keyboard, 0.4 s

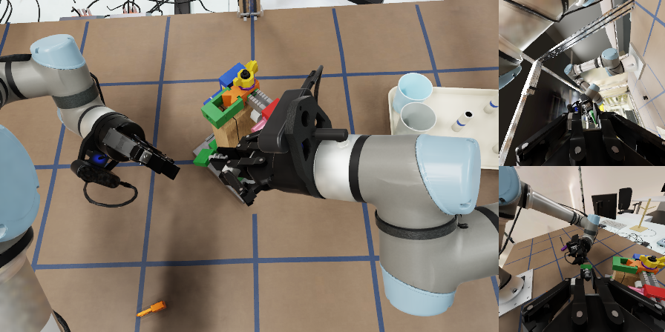R -62 494 237, -81 50 31, 43 14 89, 17. L -152 524 236, 73 -35 -59, 46 89 5, 26. Camera 809, -4 91 41, 100 4 0

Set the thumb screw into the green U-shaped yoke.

R> d1 x17 L> d6 w11 k16 q3 j4
